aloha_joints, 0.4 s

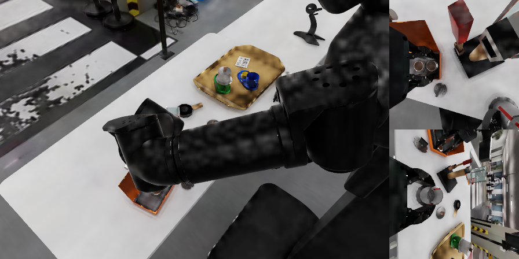R joints 16 -6 44 -88 -10 -2 -45, 319 -4 53, 86 -2 -51, -3 -100 0, 56. L joints -73 38 -112 -89 41 52 -21, 394 228 20, 1 -1 -100, -98 -21 0, 39. Camera 5 535 918, 38 -48 -79, -78 -62 0
[-1.269, 0.667, -1.947, -1.556, 0.713, 0.899, -0.371, 0.40, 0.276, -0.104, 0.775, -1.529, -0.181, -0.027, -0.788, 0.58]

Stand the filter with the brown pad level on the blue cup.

[-1.266, 0.668, -1.949, -1.553, 0.712, 0.899, -0.370, 0.00, 0.267, -0.108, 0.784, -1.529, -0.184, -0.028, -0.790, 0.16]
